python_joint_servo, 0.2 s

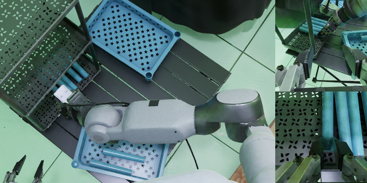R joints -23 82 -62 77 71 -20 40, 433 212 30, 51 40 -76, 61 -79 0, 17. L joints 137 -58 -52 -120 -27 -14 22, 224 290 191, 79 -37 -50, -42 -91 0, 45. Camera 102 25 1334, 22 -4 -97, -19 -98 0
right.servo_j([-0.407, 1.437, -1.076, 1.337, 1.236, -0.341, 0.705])
right.gripper.move(0.017)
left.servo_j([2.383, -1.009, -0.911, -2.086, -0.468, -0.237, 0.378])
left.gripper.move(0.045)

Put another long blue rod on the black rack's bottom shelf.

right.servo_j([-0.405, 1.415, -1.074, 1.386, 1.242, -0.357, 0.725])
right.gripper.move(0.029)
